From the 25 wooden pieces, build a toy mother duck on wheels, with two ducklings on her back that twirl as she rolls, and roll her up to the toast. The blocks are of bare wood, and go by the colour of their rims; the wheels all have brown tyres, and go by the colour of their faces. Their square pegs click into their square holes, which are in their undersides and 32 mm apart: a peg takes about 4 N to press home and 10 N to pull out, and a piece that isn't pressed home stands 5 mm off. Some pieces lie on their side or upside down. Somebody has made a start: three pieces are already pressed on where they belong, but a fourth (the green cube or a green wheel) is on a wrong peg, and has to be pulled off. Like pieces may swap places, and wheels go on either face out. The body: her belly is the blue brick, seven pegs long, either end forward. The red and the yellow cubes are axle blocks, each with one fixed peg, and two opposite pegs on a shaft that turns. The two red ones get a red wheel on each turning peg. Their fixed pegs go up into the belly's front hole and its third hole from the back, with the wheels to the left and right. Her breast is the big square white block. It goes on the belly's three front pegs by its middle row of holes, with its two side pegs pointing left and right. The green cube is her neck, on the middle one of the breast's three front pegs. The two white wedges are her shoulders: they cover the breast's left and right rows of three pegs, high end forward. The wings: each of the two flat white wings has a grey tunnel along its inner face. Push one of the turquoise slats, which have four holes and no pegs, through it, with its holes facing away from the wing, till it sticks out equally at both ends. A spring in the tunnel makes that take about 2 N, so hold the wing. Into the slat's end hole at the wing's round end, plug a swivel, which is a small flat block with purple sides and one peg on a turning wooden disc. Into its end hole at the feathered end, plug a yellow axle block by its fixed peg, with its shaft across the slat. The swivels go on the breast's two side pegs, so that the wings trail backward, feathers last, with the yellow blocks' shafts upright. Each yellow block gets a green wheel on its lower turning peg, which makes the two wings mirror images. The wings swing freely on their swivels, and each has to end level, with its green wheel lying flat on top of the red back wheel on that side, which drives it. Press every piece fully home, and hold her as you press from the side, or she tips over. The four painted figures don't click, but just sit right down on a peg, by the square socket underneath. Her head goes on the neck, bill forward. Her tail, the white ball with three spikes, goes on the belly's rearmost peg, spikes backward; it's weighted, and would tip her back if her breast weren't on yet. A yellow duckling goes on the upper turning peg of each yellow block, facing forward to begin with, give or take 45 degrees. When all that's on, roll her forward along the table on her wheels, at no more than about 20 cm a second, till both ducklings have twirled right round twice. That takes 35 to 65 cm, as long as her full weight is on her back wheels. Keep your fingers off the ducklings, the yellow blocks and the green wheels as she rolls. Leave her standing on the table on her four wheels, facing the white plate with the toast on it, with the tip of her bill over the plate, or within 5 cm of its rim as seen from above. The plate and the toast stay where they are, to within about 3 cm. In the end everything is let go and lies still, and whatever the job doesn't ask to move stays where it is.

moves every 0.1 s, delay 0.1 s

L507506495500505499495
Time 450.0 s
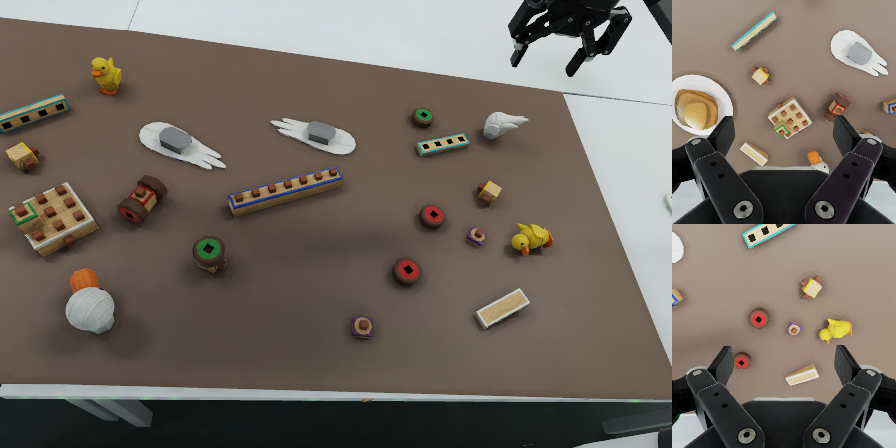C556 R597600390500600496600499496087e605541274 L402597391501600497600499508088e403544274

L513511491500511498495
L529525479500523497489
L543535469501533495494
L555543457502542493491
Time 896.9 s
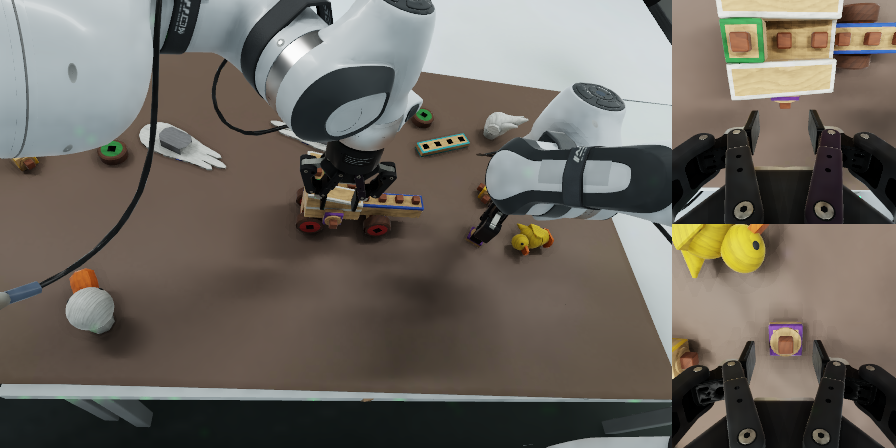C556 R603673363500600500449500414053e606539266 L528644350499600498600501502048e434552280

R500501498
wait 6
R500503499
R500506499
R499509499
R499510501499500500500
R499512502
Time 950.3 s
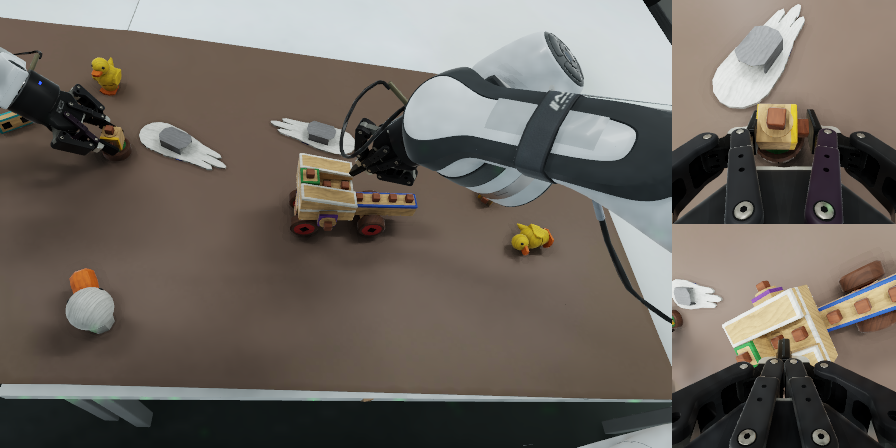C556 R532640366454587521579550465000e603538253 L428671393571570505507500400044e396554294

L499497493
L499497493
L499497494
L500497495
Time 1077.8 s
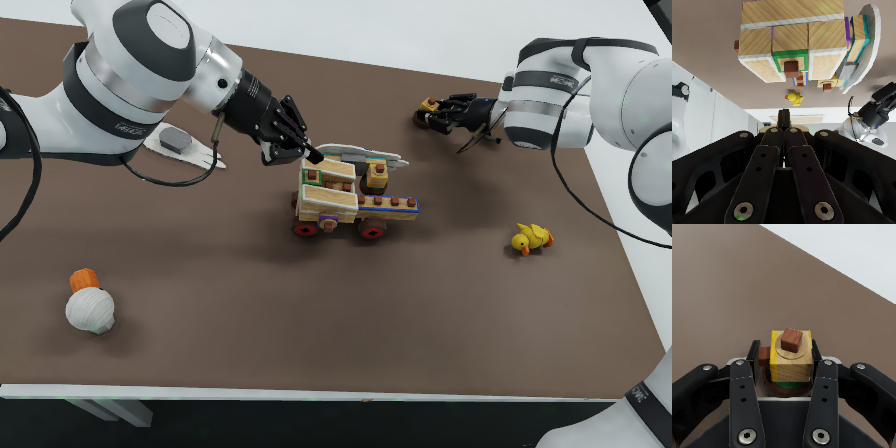C556 R580670441433551554562499578043e613566314 L519632362580560491511501599000e416544272

R502524496499499498490
R503529495498499498490
R504534494498499497490
R504539493497499496490
R505544493497499496490
R505545492497499496490
R505548492496499496490
R505551491495499496490
R505553491495499496490
R505553490493499497490
R504553489491499499490
R505553490494499497490
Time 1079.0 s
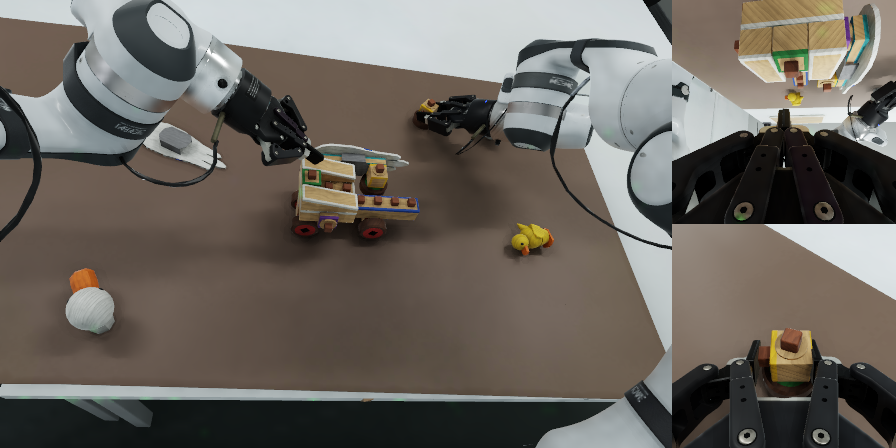C556 R580670441433551553562500578043e613566314 L519632362580560491511501599000e416544272

R506553491498499494490
R506553492500499492490
R507553493502499490490
R506553492499500493490
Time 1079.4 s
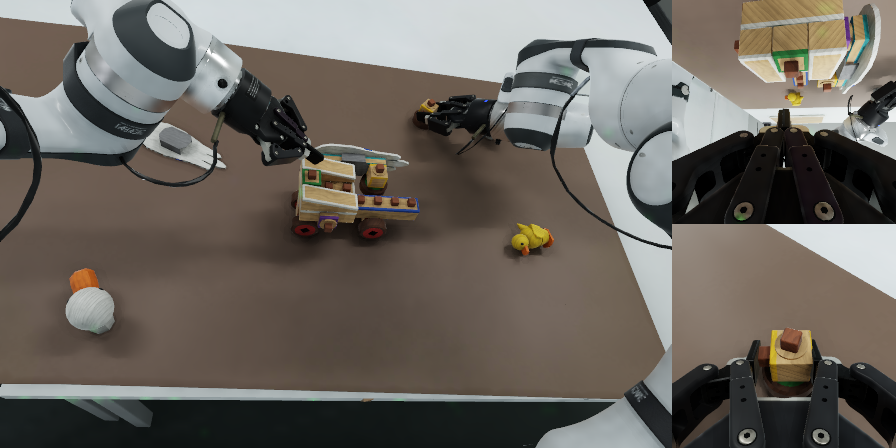C556 R580670441432551553561498579043e613567314 L519632362580560491511501599000e416544272

R506553491495501496490
R506553491495501497490
R506553491495501497490
R506552491495501497490
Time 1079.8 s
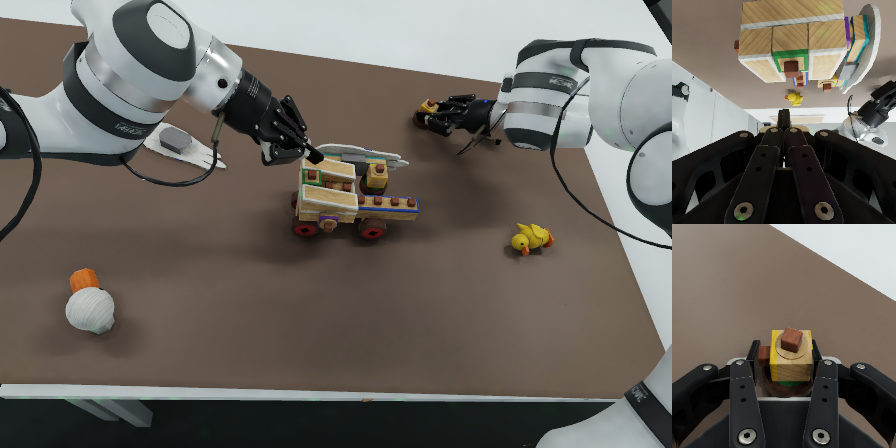C556 R580670441432551553561498579043e613567314 L519632362580560491511501599000e416544272

R506552491495501497490
R506552491495501496490
R506552491495501496490
R506553491495501496490
R506553491495501496490
R505546492496501497490
R504539493496501497490
R504533494497501498490
R503527495498500498490
R502520496
R502514497499500499490
R501507498
R500501499500500499490
R500501499500500499516
R500501499500500499516
R500501499500500499516
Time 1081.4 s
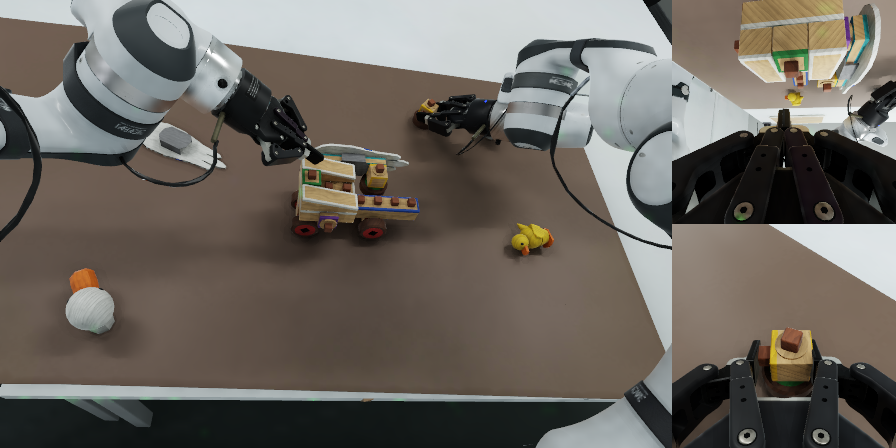C556 R580670441432551553561498579048e613567314 L519632362580560491511501599000e416544272

R500500500500500500511
R501497502
R501495503
R501495503
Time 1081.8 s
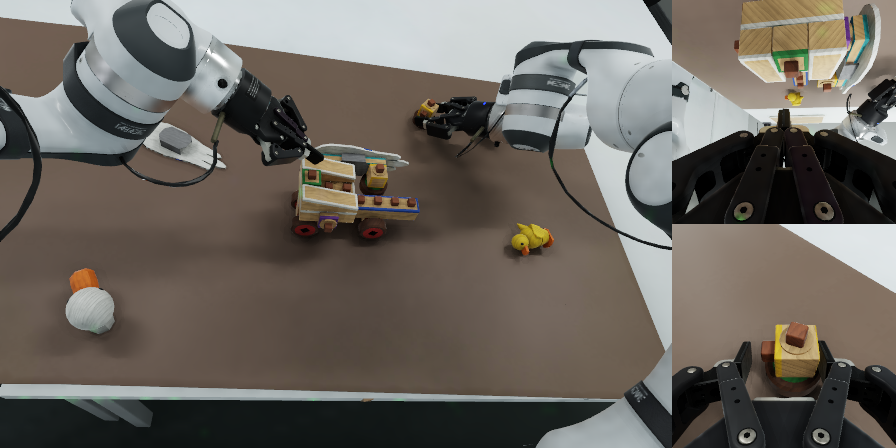C556 R580672440433552553561499579059e613567314 L519632362580560491511501599000e416544272

R501496503
R501496503
R501496502
R500496502
R500497501
R499498500
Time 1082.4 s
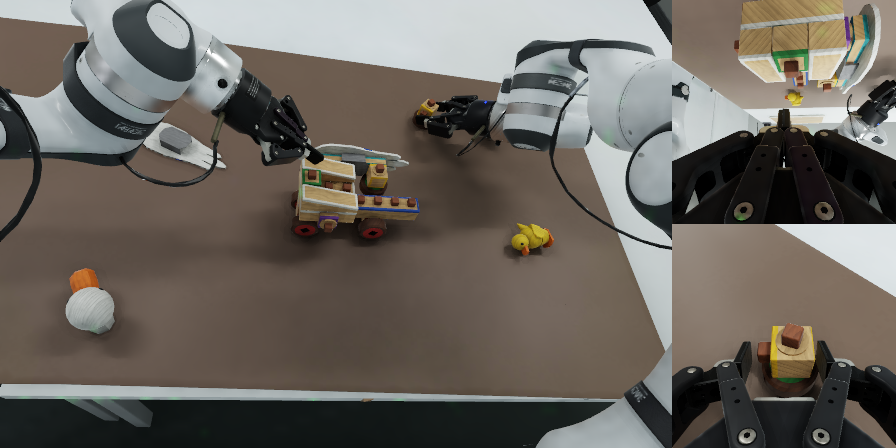C556 R580671441433552553561498579059e613567314 L519632362580560491511501599000e416544272

hold
hold
R502497497 L491502503500499501514
R505495495 L482504506499497502507
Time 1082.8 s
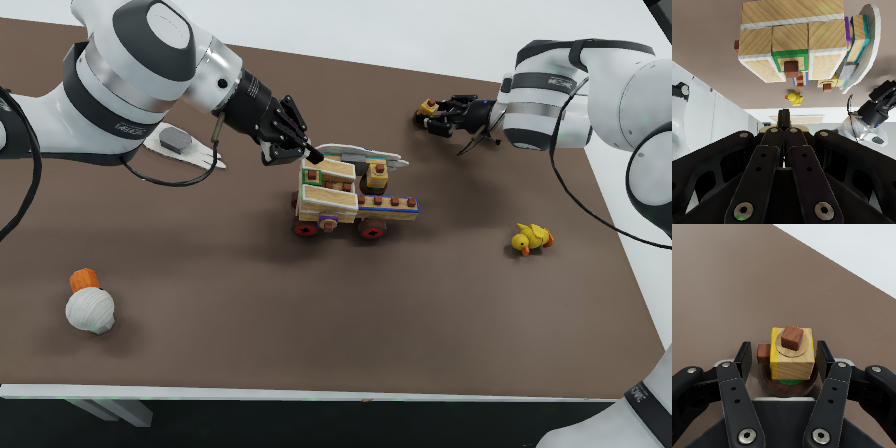C556 R580671441433552553561498579059e613566314 L519632363580560491511501599000e416544272

R512487490 L460510513499494504514
R517478485 L440515518498491506500
R519461482495503500500 L424518521497489508513
R517448478489505499500 L415520522497489510507
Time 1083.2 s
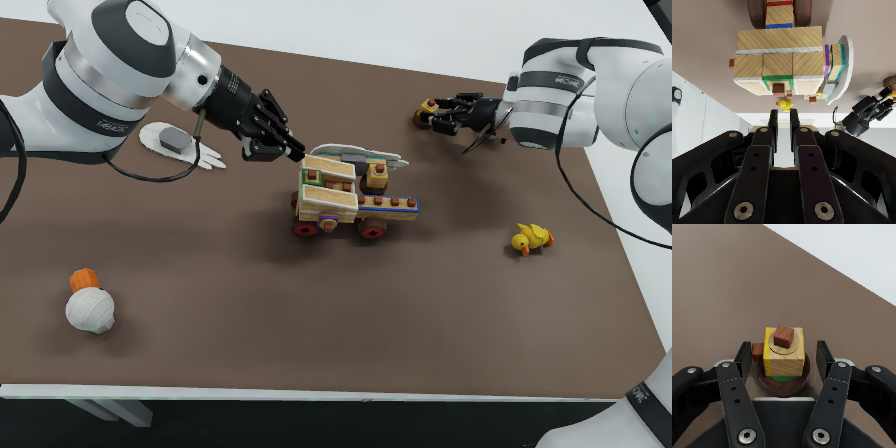C556 R584667441433551554562499579059e613564311 L506635368579562497502502600015e414544271

R510434480481510499494 L413521521497489511513
R503446482484509499494 L439514511497493508507
R499444484481511499494 L440514511496493508507
R499465486485509498500 L462510504496496506500
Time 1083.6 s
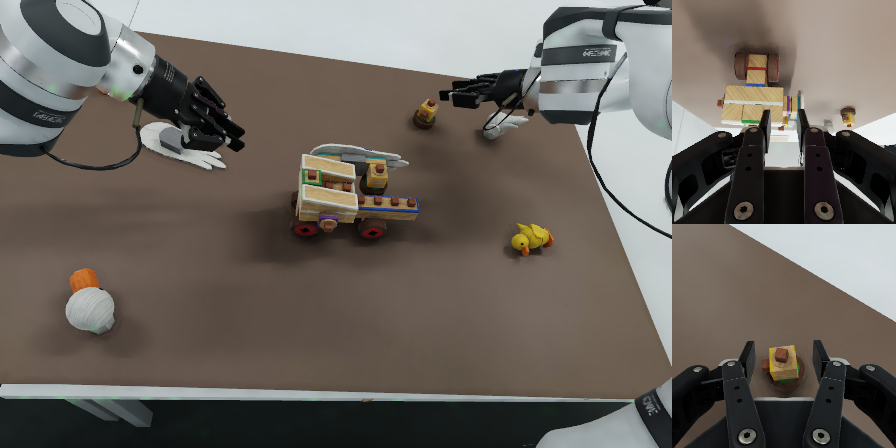C556 R587648439437560549568512572053e612556303 L484640375574567505491503600028e410543269

R500460489482512498500 L449513509496494508507
R500469492486510498500 L462510505496496506507
R500456494482513498500 L447513510496494508507
R499462496486511499500 L461510506496495506500
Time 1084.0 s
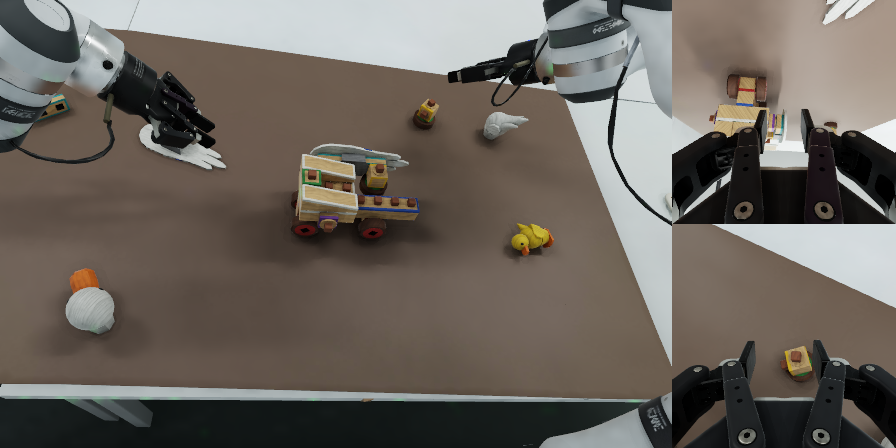C556 R587637436444570544576523561053e609552297 L472644379571570508484504599035e409543269

R498454499483515498500 L447513510496493507500
R498465500487512498500 L461510506496495506500
R497457502482516498500 L447514511496493508500
R497468502486512498500 L461511508497495506500
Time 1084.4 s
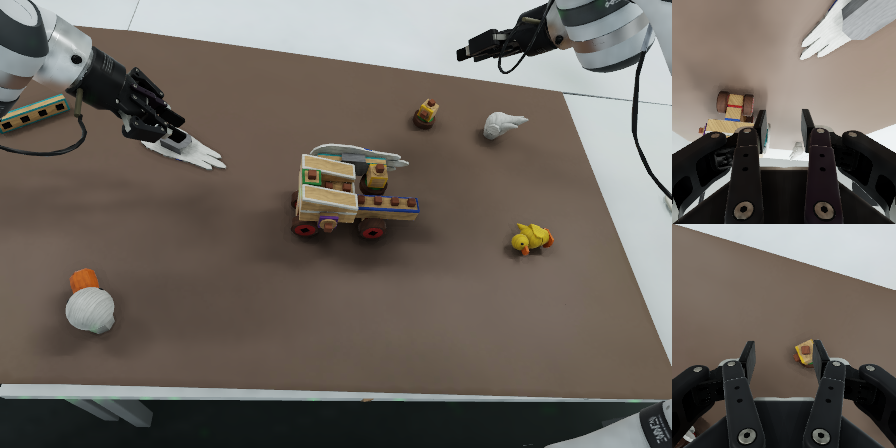C556 R587626436451578539584530544053e607550295 L459646383567573512477505597035e407543270

R495473508482519497500 L448515513497493507500
R495484509486516496500 L462513509497495506500
R491488516479524494500 L448518514496493507500
R490510521475530492500 L436522519496491508500
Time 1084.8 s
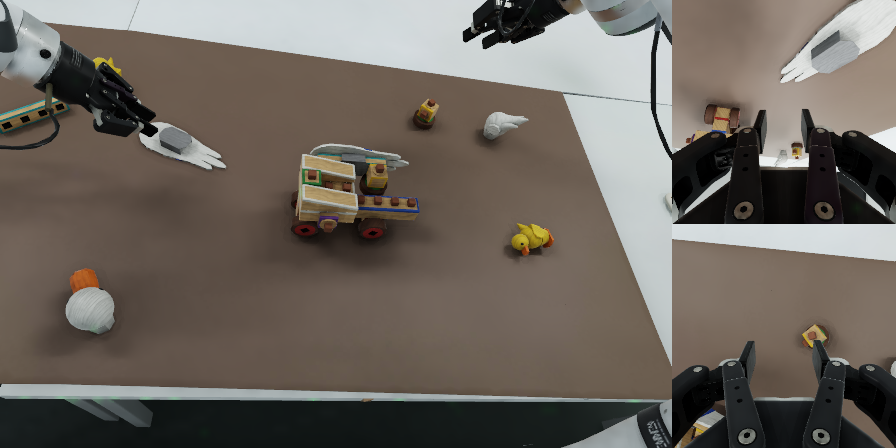C556 R587618435461586532592534521053e605551297 L446648386564575516470505595035e405543270

R490530526472536490500 L422527525496488509500
R491557527475536489500 L415529528496487508500
R493577526478534488500 L415529530496487508500
R495587522482532486500 L416528533496487508500
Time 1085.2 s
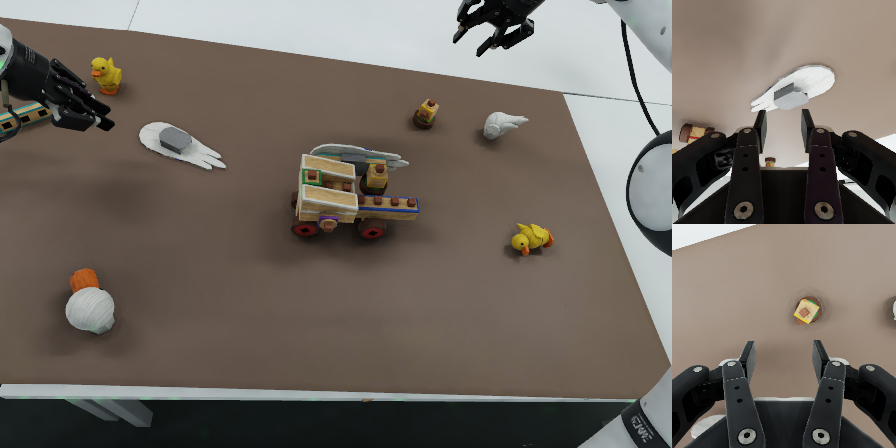C556 R585629437479597515594524476053e600560306 L423654391556579524457503590035e402544274

R497587518484531485500 L416528535496488508500
R496572515487527486500 L416529535496487508500
R495558513490522488500 L416529535496487508500
R495536513495514492500 L425527532496489507500
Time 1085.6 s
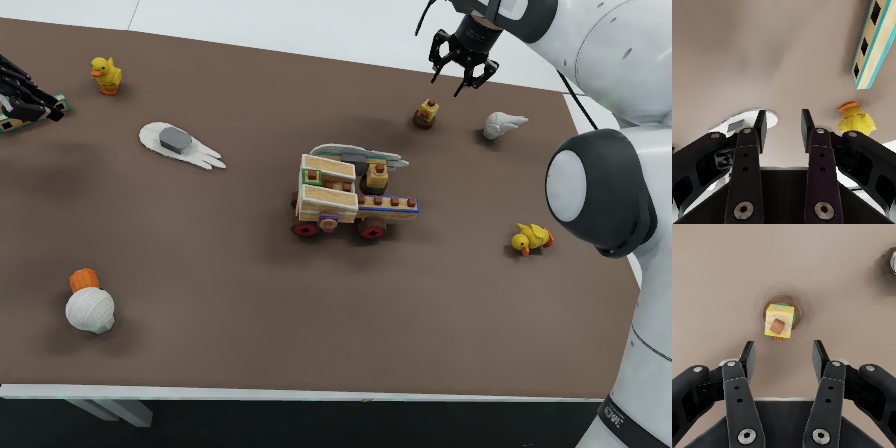C556 R586655438495600501583505445053e595573318 L398660399547583531444501583035e398547280

R496521512498507495500 L435525529496491507500
R496514510500502497500 L456521523496494505500
R495512508 L473518518496496504500
R494511507 L488519514496498503500
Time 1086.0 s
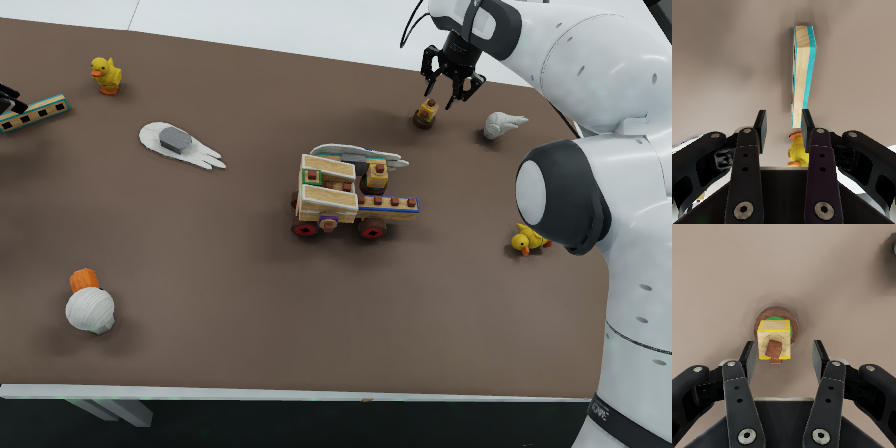C556 R586662440499600498579500439053e593580322 L383665405541584534437500578035e395550287

R494512507 L496521512496499503500
R494509508 L499520511497500503500
R493506508503499499500 L501519511497500503500
R493503509503499499500 L501515510498500502500
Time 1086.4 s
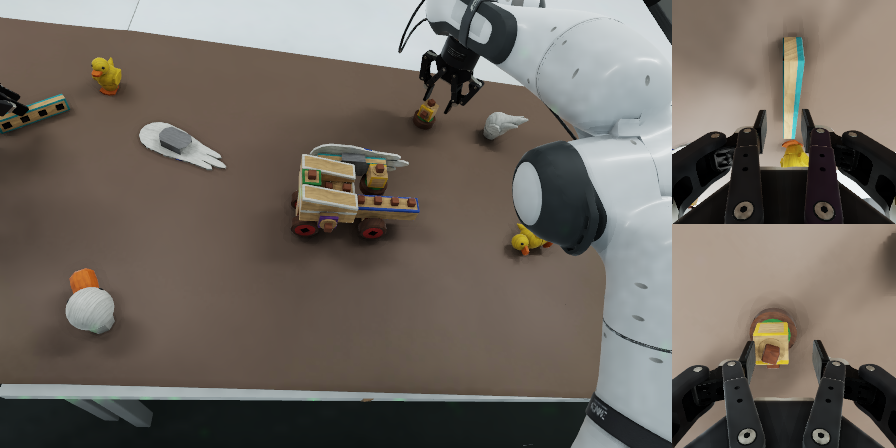C556 R586664439499600497579499438053e593581322 L383668406540585534436500577035e395552290

R493502509503499499500 L499511509
R493502509503498499500 L498509508
R493502509503498499500 L498507508
R494502508503498499500 L498507508
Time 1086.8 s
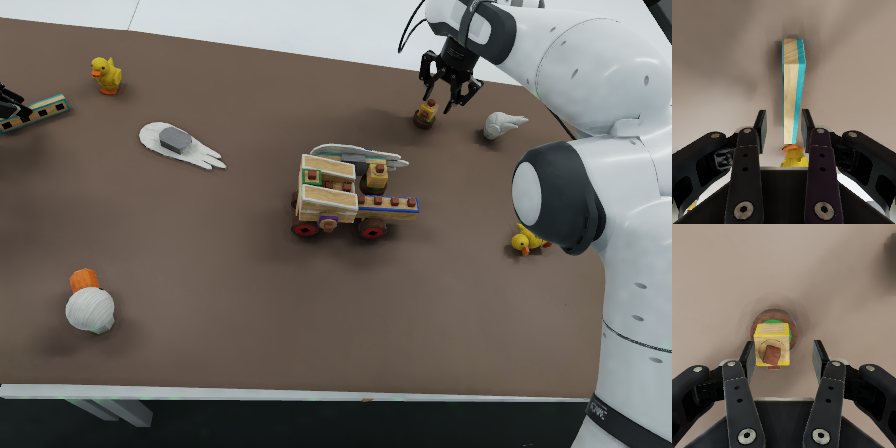C556 R586664440499600498579500438053e593581322 L383669407540585533436500577035e395553291

R495502506 L498507508
R498502504 L498507507
R500501502 L499506505
R502500501 L499504502
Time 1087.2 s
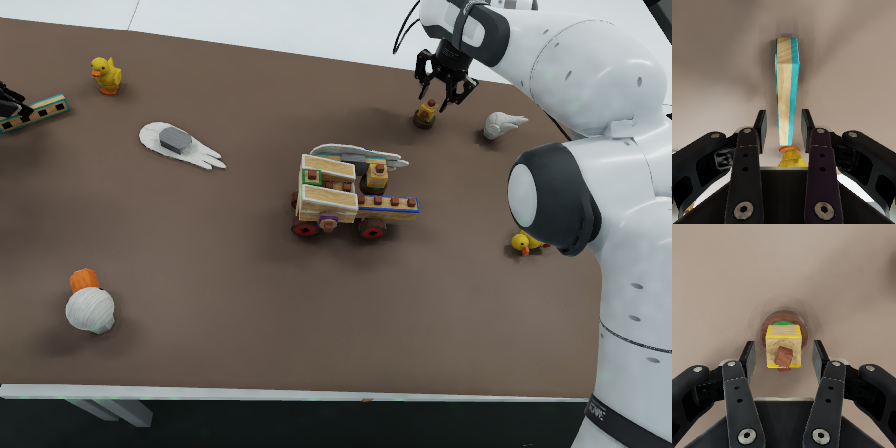C556 R584665441500600500580500439053e592581322 L383671408540586533436500577035e394553292

R502499500
L499499498
L499498497
L500498497
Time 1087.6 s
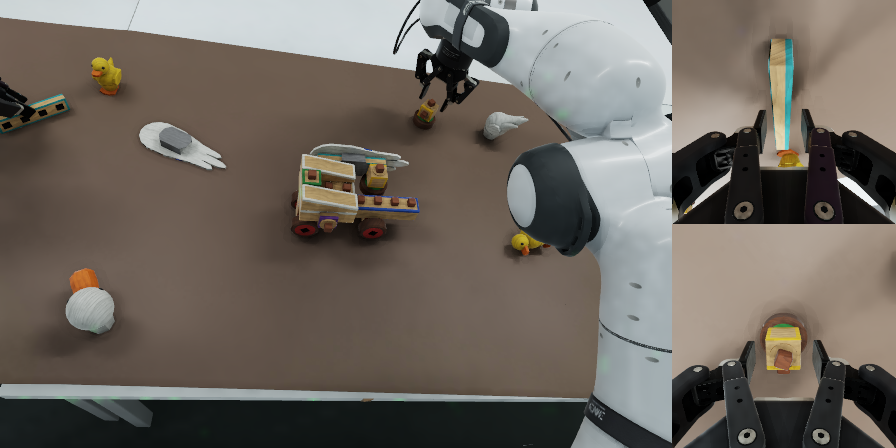C556 R585665442500600500579500439053e592582323 L382672409539586532436500577035e394554294

L500498497
L500498497
L500498497
L500498497
L500498497
L500498497
L500498497
L500498497
L500499497
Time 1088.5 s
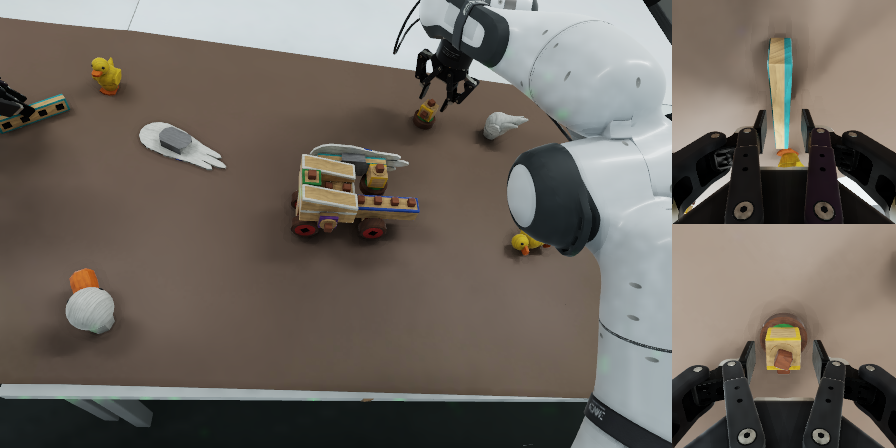C556 R585665442500600500580500440053e592582323 L382671409539586532436500577035e394554293

L500500497
L500501498
hold
hold
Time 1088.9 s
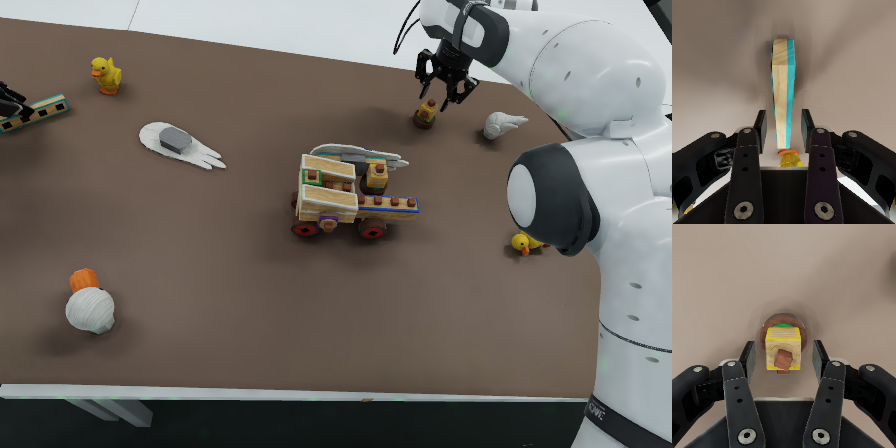C556 R585665442500600500580500440053e592582323 L382671408539586532436500577035e394554293

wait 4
R500504499 L502503502
R499507499 L503506503
R499510499 L504509504
R499510500 L504508504
R498511501 L504510505
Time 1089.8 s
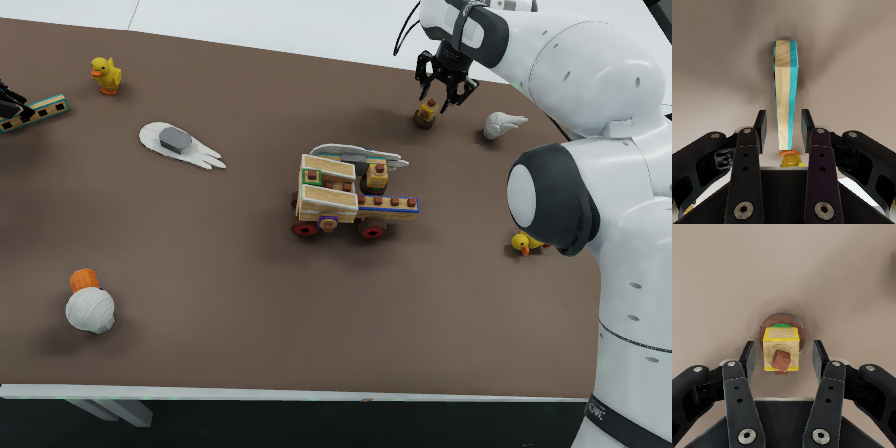C556 R585666441500600500580499440053e592582323 L383672408539586532436500577035e395554293

R498512501 L504511507
R497512502 L504512508
R497511502 L504512508
R496510502 L503512509
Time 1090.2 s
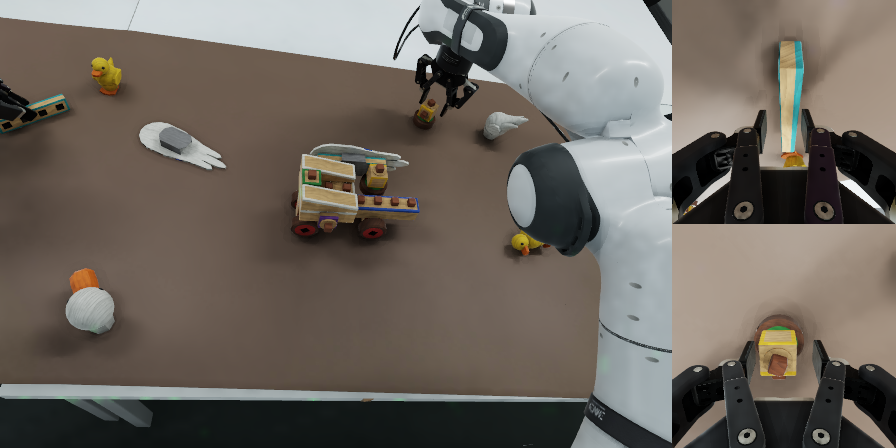C556 R585668441500600499580499440053e592582323 L384673408539587531437501577035e395554293

R496508503 L503510509
R496507503 L502508509
R496506503 L502507509
R496506503 L502506509
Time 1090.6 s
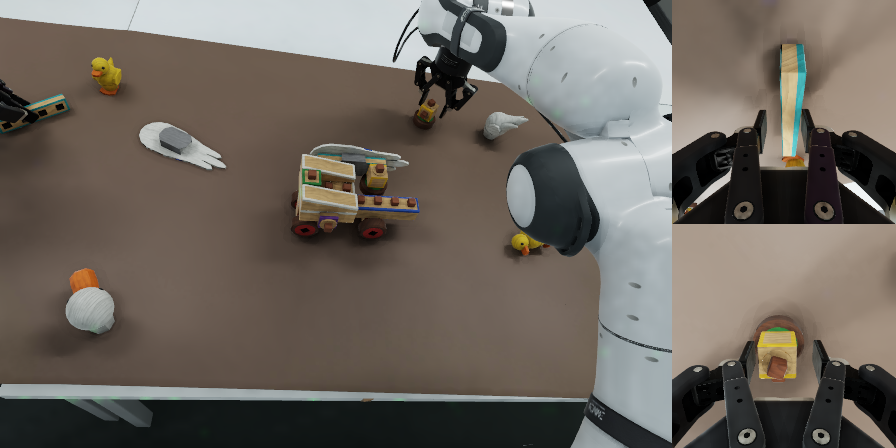C556 R585669441500600499580499440053e592582323 L384674408539587531437501577035e395555294

R496506503 L502506509
R496506503 L502504508
R497505502500500501460 L501501507501500499465
R498504502500500501460 L500499506501500499465
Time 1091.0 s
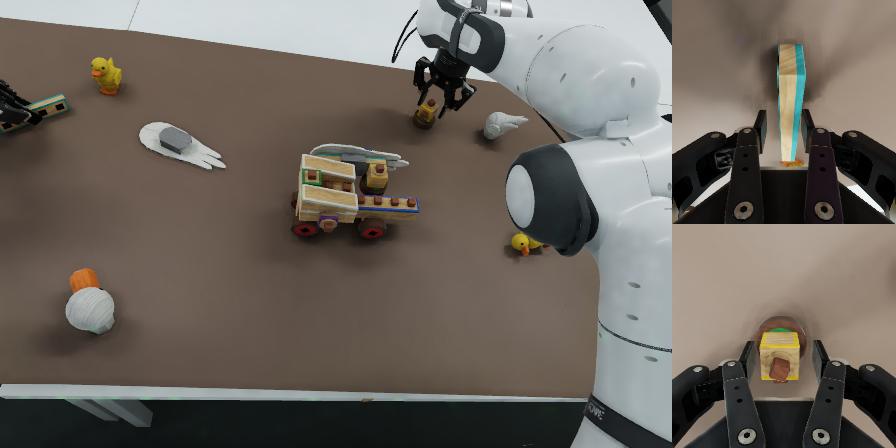C556 R585670441500600500580500440052e592582323 L384676409538587531436500577035e395555295

R499501502500500501460 L500498503501500499466
R499499502500500501464 L500498501500500499481
R499499502500500501468 L500499499500501499484
R499499502500500501468 L500499499500501500484
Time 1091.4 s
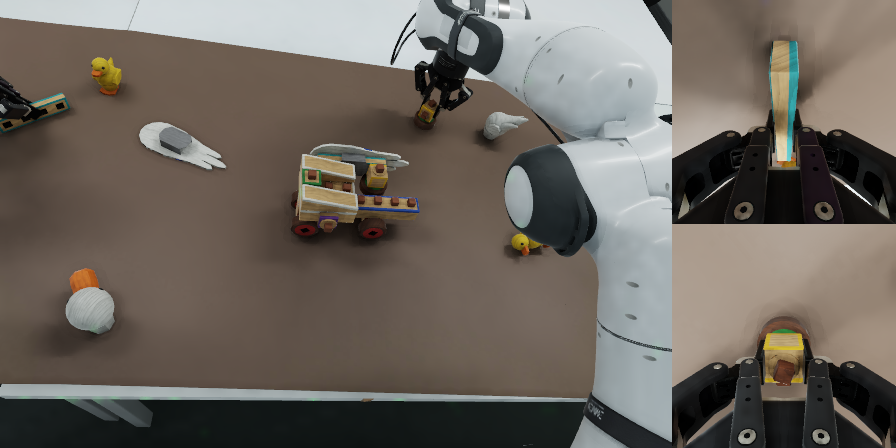C556 R585670441500600500580500440032e592583323 L384676410538587532436500577017e395556296

R499499502500500501468 L500499498500501500484
R499499502 L500499498
L500499498
L500499498
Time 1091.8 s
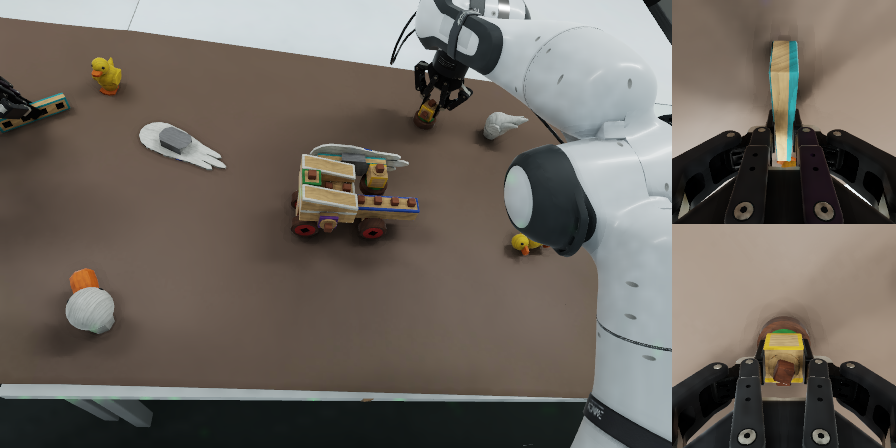C556 R584670441500600500580500440032e592583323 L384676410538587532436500577017e395556296

L500499498
L500499498
R499500498
R499500498
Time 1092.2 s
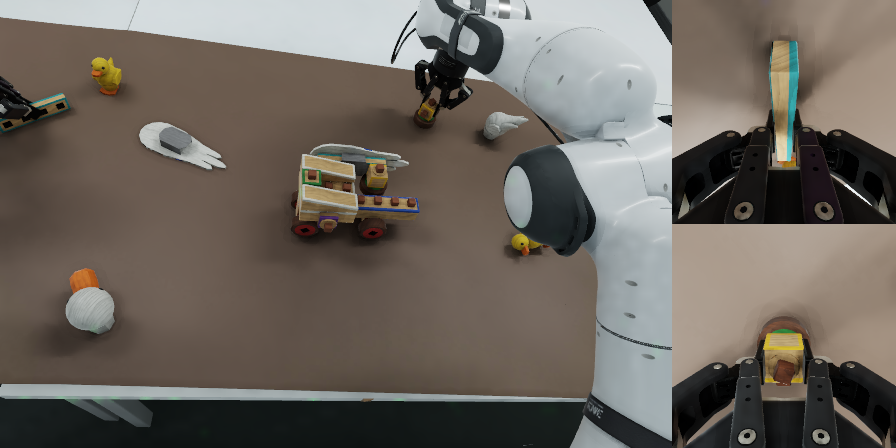C556 R585670442500600500580501440032e592583323 L385676410539587532437500577017e395556296

R499500498
R500499498
R500499498
hold
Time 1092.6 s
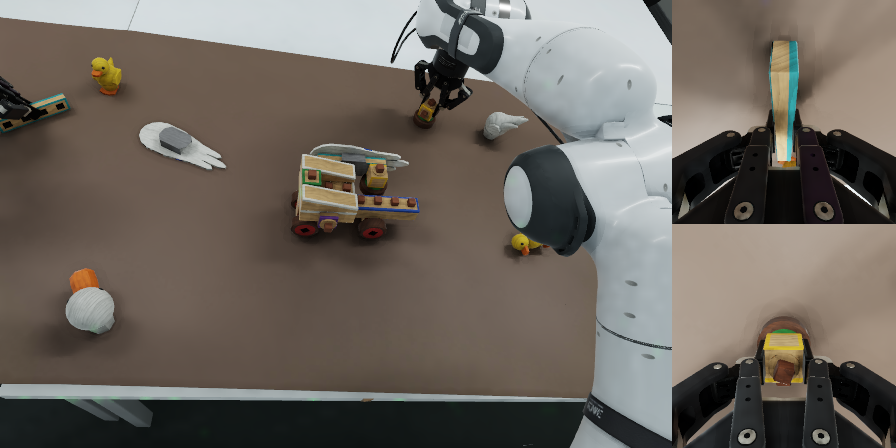C556 R584670441499600500580500440032e592583323 L384676410539587532437500577017e395556296

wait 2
R500495499 L500495499
R500492499 L500491499
R492482496499500502490 L508483498504508500490
R484474493499499503490 L516476496507516500490
R464465485498498508490 L533471491515531500490
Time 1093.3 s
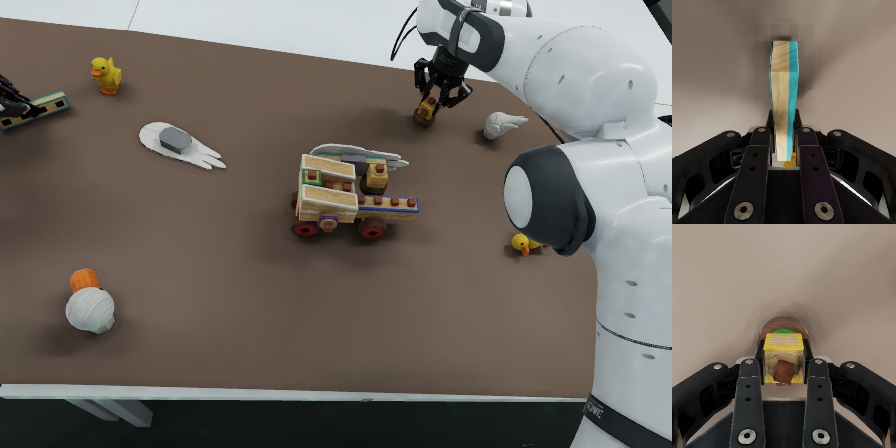C556 R583668441498600499580501440032e592582323 L386672410541586531442498581017e395555294

R447460477498498511490 L547468487521543499490
R433458470497497515490 L559468483529552498490
R427460464497496517490 L565470479533556497490
R423470459496495521490 L567472477538556497490
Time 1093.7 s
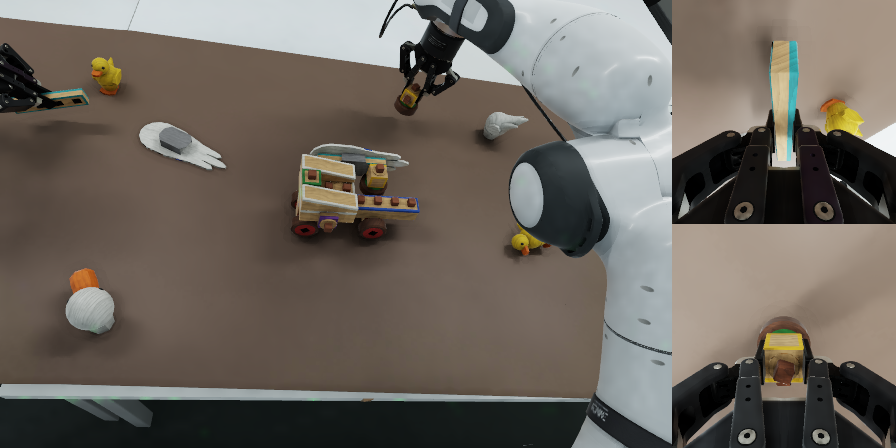C556 R564656437483599497581512443032e591578320 L401662407558577527489474596017e395552291

R422479456496494524490 L567473476541555496490
R422490454495493529490 L566473476545552495490
R423496455496493532490 L565473476547550493490
R424500457497493534490 L565473477550547492490
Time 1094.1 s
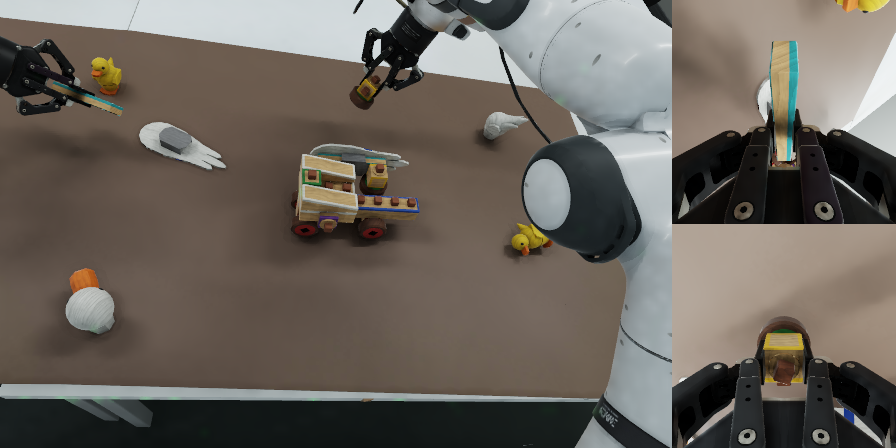C556 R537650426455589490579534449032e591573317 L422653401576562519537434565017e395551288

R425502457498494534490 L565473477552544490490
R424502457498495534490 L564474478555540489490
R424502456498495533490 L564474478556537487490
R424502456499496529490 L564475478558533486490
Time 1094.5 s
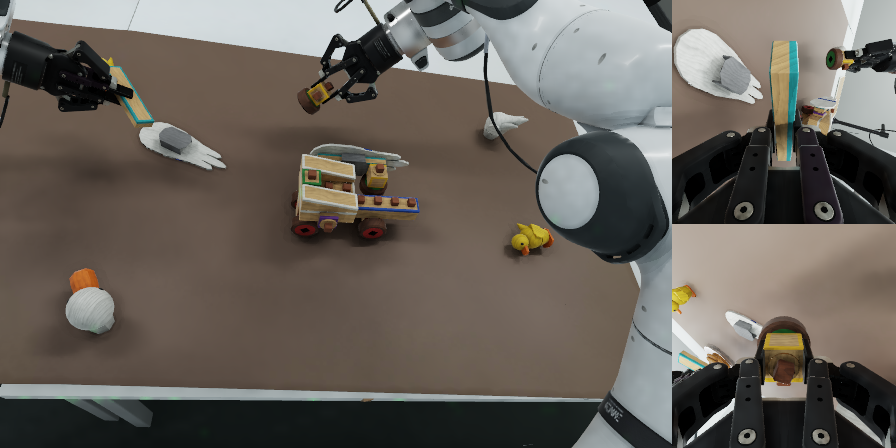C556 R511648416425564483563562454032e592572317 L443643396590543510543410497017e396551288

R424504458499497526490 L564476479559530484490
R423508460499499522490 L561478481558526483490
R422511461499500518490 L559481483557523482490
R433513467499500513490 L547488488545517484490
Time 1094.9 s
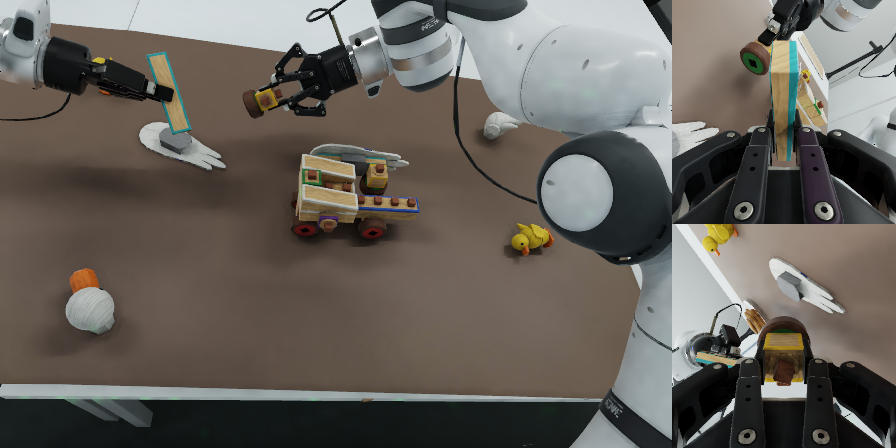C556 R486645405411540479545578456032e590574317 L462633389597523501517429432017e397551289

R443514471499500509490 L536493492534512487490
R464513477499500505490 L521499498519506492490
R480512482 L511502503509502495490
R492509483 L506503505503500498490
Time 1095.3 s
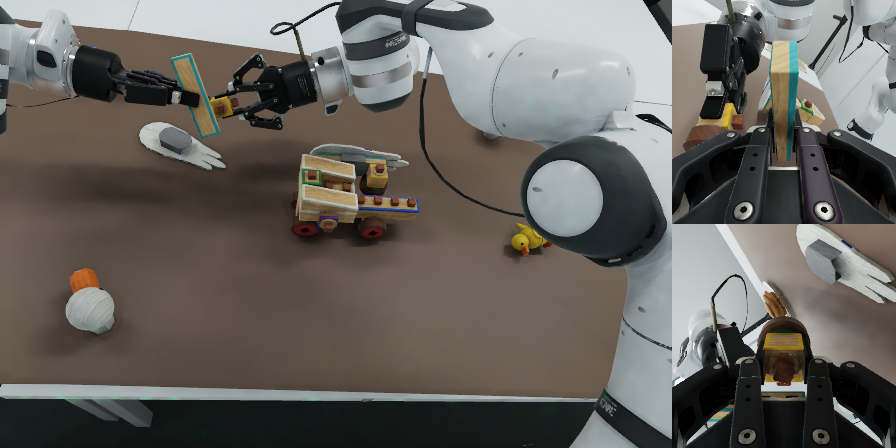C556 R472645398407530478537582456032e587576318 L470630386599514496503451413017e397552291

R498506481 L504504505
R500506479499502497490 L504505504
R501506477499502497490 L504505504
R503508478499502496490 L504506504
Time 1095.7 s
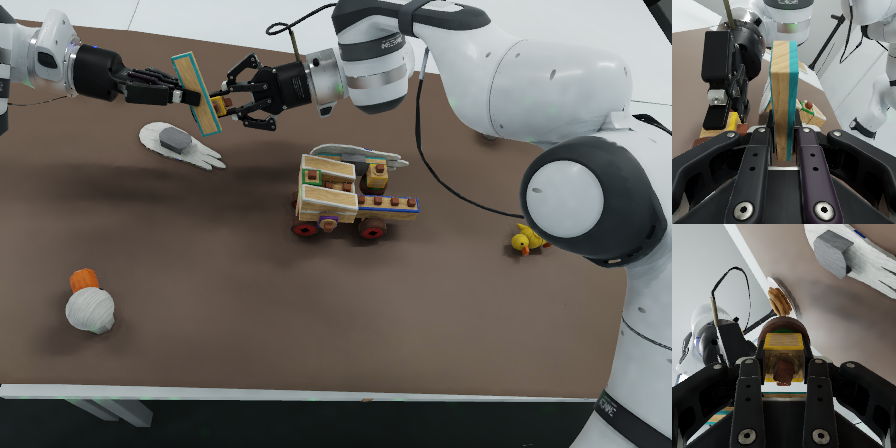C556 R470643397407528478535582456032e586575317 L471630386599513496502452412017e397552291

R505509481499501495490 L503505504
R506511483499501495490 L501504503
R506511485499501496490 L500502503
R506512485499501496490 L499501502
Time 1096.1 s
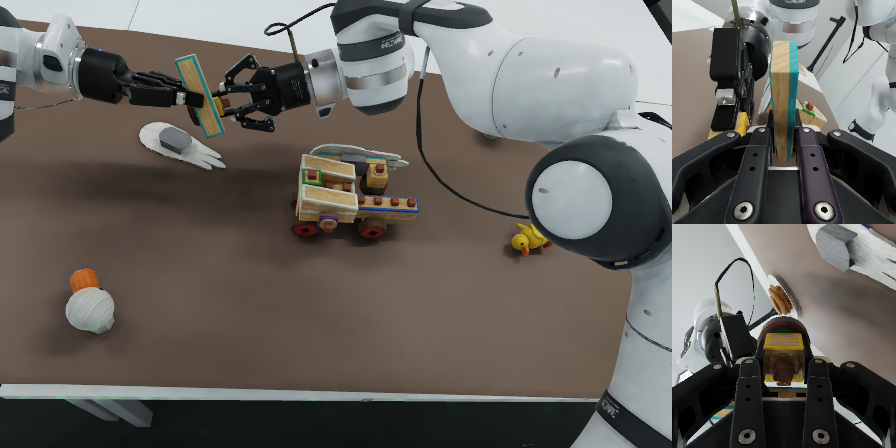C556 R470643395407528478535582456032e586574316 L471631387599512495502451413017e397553293

R506512486499501496490
R505512486499501496490
R504511486499501497490
R503511488
